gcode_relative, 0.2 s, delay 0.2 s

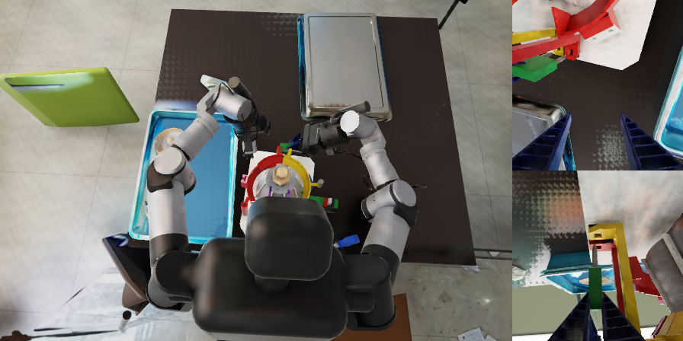R 493 -64 169, 4 67 -74, -99 11 4, 14. L 530 44 183, 6 -32 -95, -2 95 -32, 56. Camera -47 22 1341, 35 2 -94, 4 -100 -1

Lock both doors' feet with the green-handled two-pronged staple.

T1 G91 G1 X-1.1 Y0.8 Z-3.1 A0.0 B0.0 C0.0 S0.0
T2 G91 G1 X0.0 Y0.0 Z0.0 A0.0 B0.0 C0.0 S57.0
